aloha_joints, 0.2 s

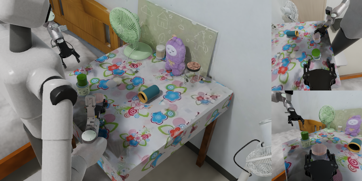R joints -36 33 -29 -112 7 -21 8, 251 -21 79, 67 74 -8, 74 -67 0, 63. L joints -80 93 95 -113 -46 0 -67, 274 216 175, -4 -76 -65, -100 6 -1, 69. Camera -226 -830 1000, 49 55 -68, 74 -67 0
[-1.388, 1.621, 1.661, -1.976, -0.804, 0.001, -1.173, 0.99, -0.624, 0.580, -0.504, -1.957, 0.122, -0.371, 0.148, 0.90]

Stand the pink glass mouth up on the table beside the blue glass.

[-1.388, 1.621, 1.661, -1.976, -0.804, 0.001, -1.173, 0.99, -0.617, 0.571, -0.508, -1.928, 0.120, -0.391, 0.148, 0.32]
